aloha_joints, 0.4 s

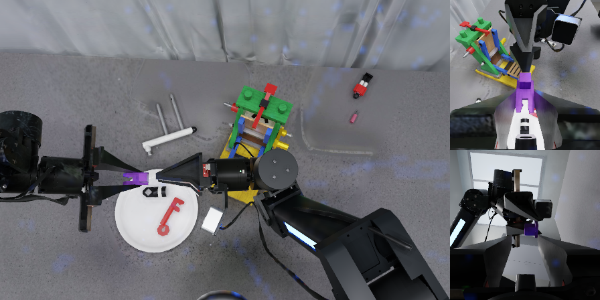R joints 26 130 64 79 -66 -86, 365 100 229, -4 100 9, 9 9 -99, 34. L joints 8 111 81 -64 56 -78, 364 154 217, 6 -83 -56, -100 -2 -7, 22. Camera 235 0 768, 31 -1 -95, -2 -100 0
[0.133, 1.938, 1.416, -1.114, 0.983, -1.367, 0.26, 0.448, 2.277, 1.118, 1.379, -1.156, -1.495, 0.41]

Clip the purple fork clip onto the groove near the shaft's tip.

[0.133, 1.941, 1.426, -1.139, 0.971, -1.371, 0.00, 0.449, 2.294, 1.119, 1.374, -1.153, -1.490, 0.42]
